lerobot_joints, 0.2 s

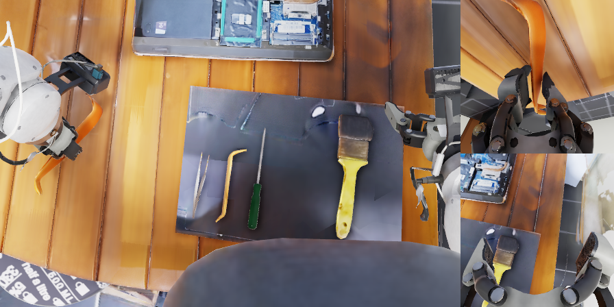R joints -88 -79 92 -127 -78 -3 63, 463 -240 150, 82 12 -56, 16 -99 3, 121. L joints -42 -60 78 -101 -33 -3 -32, 378 310 71, 0 0 -100, -55 -84 0, 14. Camera 171 37 953, 23 1 -97, 6 -100 0
{"right_j1.pos": -87.9, "right_j2.pos": -78.6, "right_j3.pos": 91.8, "right_j4.pos": -126.9, "right_j5.pos": -77.6, "right_j6.pos": -3.5, "right_j7.pos": 63.5, "right_grip.pos": 100, "left_j1.pos": -42.4, "left_j2.pos": -59.9, "left_j3.pos": 78.0, "left_j4.pos": -101.2, "left_j5.pos": -33.3, "left_j6.pos": -3.4, "left_j7.pos": -31.8, "left_grip.pos": 12}

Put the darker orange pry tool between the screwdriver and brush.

{"right_j1.pos": -87.9, "right_j2.pos": -78.6, "right_j3.pos": 91.8, "right_j4.pos": -126.9, "right_j5.pos": -77.6, "right_j6.pos": -3.5, "right_j7.pos": 63.5, "right_grip.pos": 100, "left_j1.pos": -41.9, "left_j2.pos": -62.5, "left_j3.pos": 74.4, "left_j4.pos": -103.0, "left_j5.pos": -38.2, "left_j6.pos": 1.7, "left_j7.pos": -32.4, "left_grip.pos": 0}
